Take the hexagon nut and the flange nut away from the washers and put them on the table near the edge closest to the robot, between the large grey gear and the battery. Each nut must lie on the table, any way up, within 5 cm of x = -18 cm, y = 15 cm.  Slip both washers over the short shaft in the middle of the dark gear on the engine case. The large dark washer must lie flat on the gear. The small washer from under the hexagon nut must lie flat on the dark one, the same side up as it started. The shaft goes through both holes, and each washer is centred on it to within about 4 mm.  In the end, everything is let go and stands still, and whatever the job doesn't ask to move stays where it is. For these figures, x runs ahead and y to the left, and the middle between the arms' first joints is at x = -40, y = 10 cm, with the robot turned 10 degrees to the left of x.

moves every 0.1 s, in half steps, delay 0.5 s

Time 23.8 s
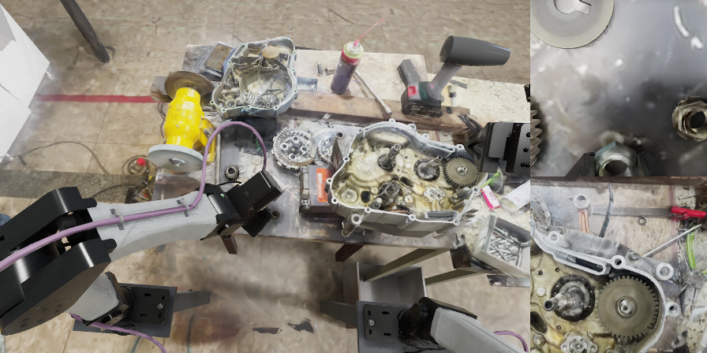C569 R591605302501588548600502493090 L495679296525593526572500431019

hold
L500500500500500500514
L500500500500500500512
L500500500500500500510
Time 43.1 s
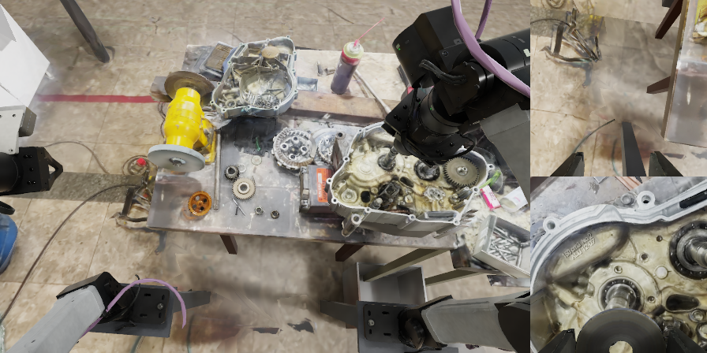C569 R567613310522595522566502425043 L404620300496591540600500509030

R573490478508494493490
R557492482511492496490
R536482494516492497490
R521482499518492498490
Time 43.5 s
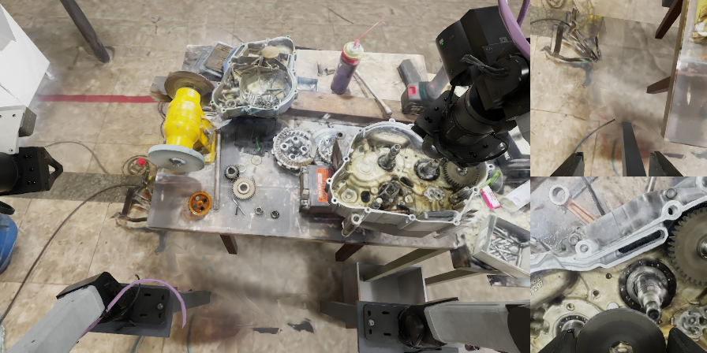C569 R580615307525595516564496423043 L404620300496591540600500509030

R513484502520492497490
R512488498518494498490
R515484499521498499490
R511478502521498499490
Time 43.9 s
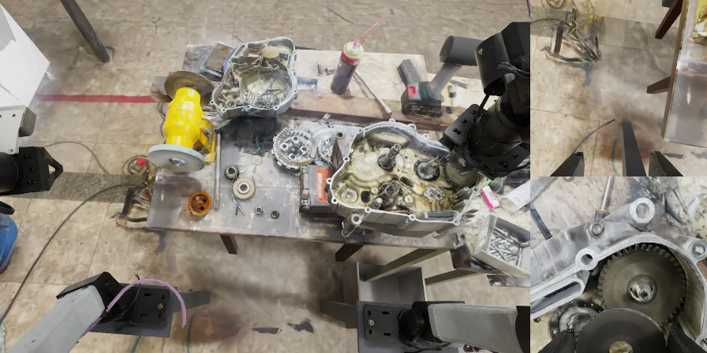C569 R589619304526596510564490424043 L404620300496591540600500509030

R510476503521498499490
R508476504520498497490
R509478501520498497490
R509476501520498497490
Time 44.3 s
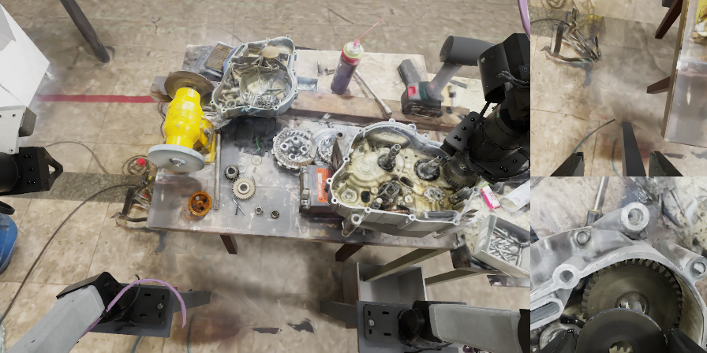C569 R590624303526596509566489426043 L404620300496591540600500509030

R509474501518498498490
R509474501516500497490
R509474501516500497490
R509474501516500497490
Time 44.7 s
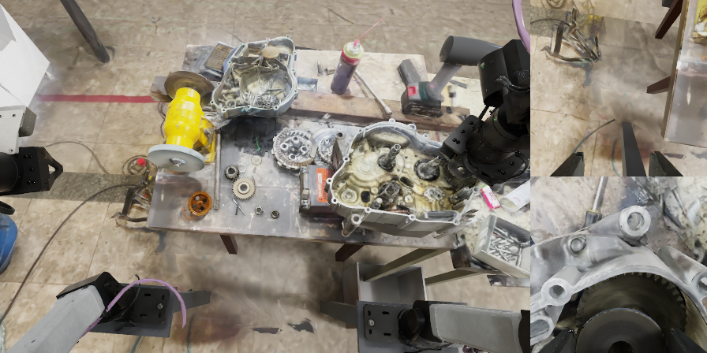C569 R591625303525596510566490426043 L404620300496591540600500509030

R509474501516500497490
R506476500514500497490
R504478501512500498490
R503484501508500497490
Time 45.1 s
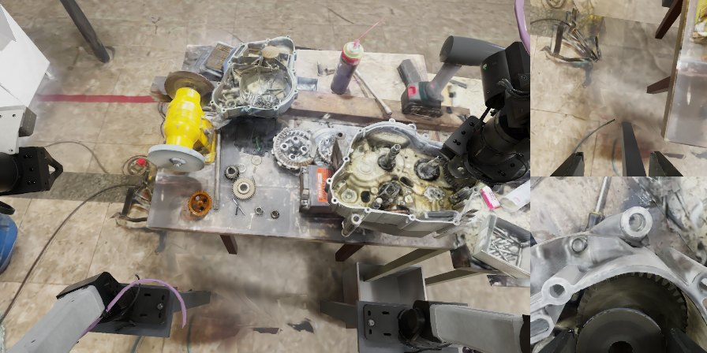C569 R591625303525596511567491426043 L404620300496591540600500509030

R503492501
hold
hold
R506506500497502499490
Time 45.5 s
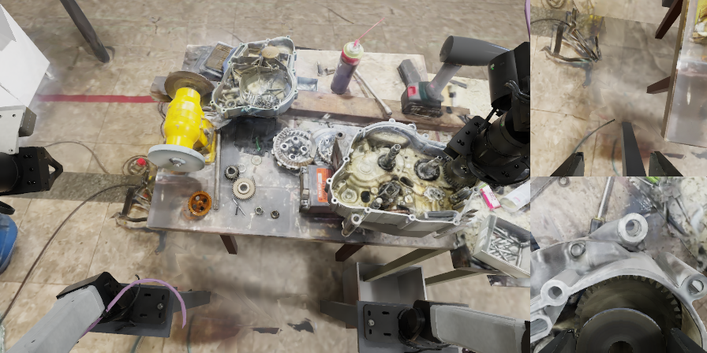C569 R591623303525595516567495426043 L404620300496591540600500509030

R509512501496504499490
R509514501494504500490
R506516500494502500490
R504520501492502501490
R503522501491500499490
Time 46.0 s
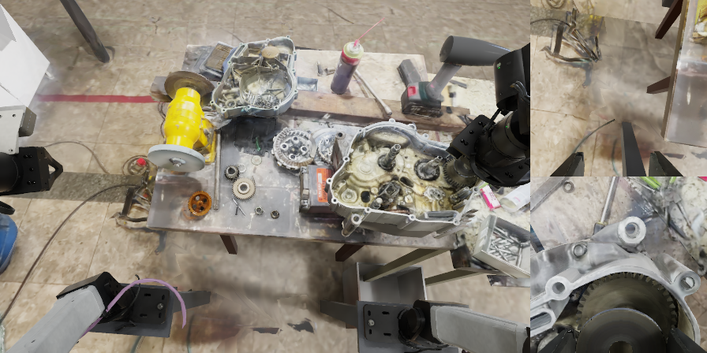C569 R592622303526595517566495425043 L404620300496591540600500509030

R503524501489500500490
R503526501487500500490
R502528499487502500490
R502530499487502500490
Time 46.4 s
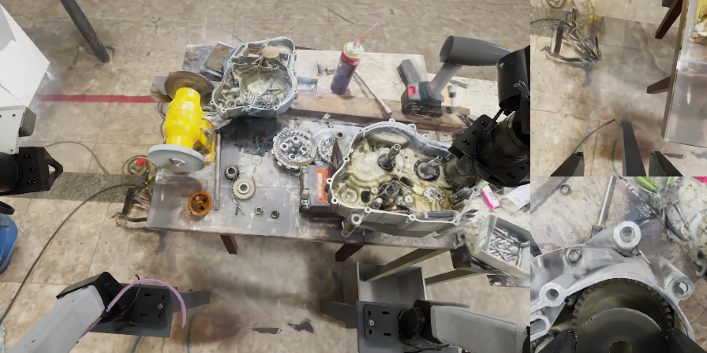C569 R593622303526595517566495425043 L404620300496591540600500509030

R501526497488502502490
R501522497490502501490
R501516497492502501490
R501514497494502500490
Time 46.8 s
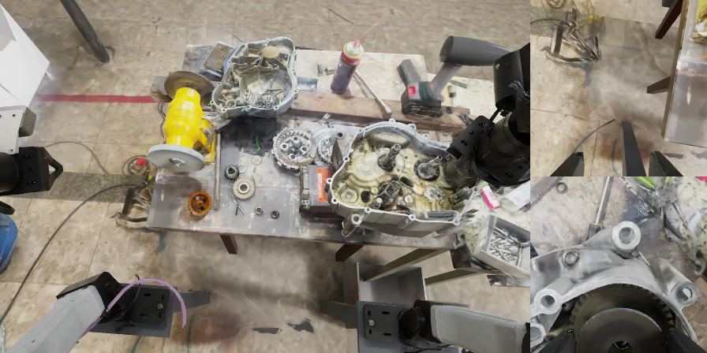C569 R593625304526596513566493425043 L404620300496591540600500509030

R501514497494502500490
R501514497494502500490
R501512497
R501508497
